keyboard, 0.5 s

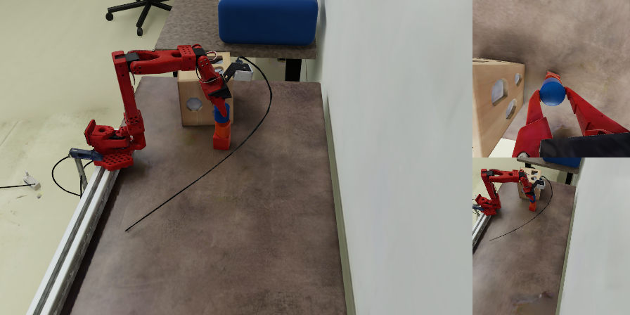R -38 615 852, 28 96 8, 27 0 -96, 35. Camera 728, 0 67 74, 100 1 0

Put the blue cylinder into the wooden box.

> a13 r57 w46 i2 q11 l4 x12
